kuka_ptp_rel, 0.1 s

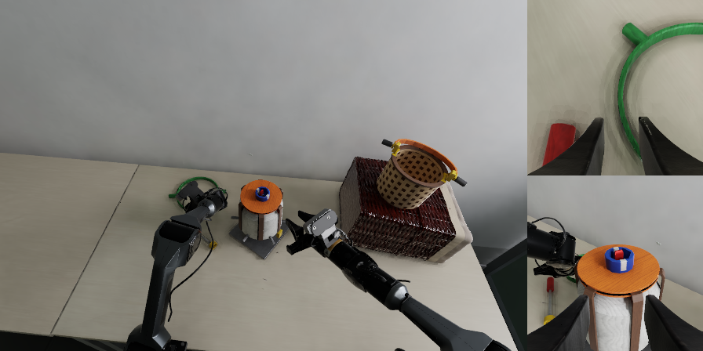R joints 38 75 -46 -17 -9 16, 316 -46 301, 74 62 -26, 64 -77 -1, 38. L joints -14 134 -93 54 55 -107, 501 334 51, 34 62 -70, 88 -48 0, 24. Camera -111 36 962, 66 2 -75, 6 -100 3

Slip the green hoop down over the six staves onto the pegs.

R: GRIP(38.4)
L: PTP_REL {A1 0.25, A2 0.23, A3 -0.15, A4 0.12, A5 -0.26, A6 0.12}
L: GRIP(18.9)
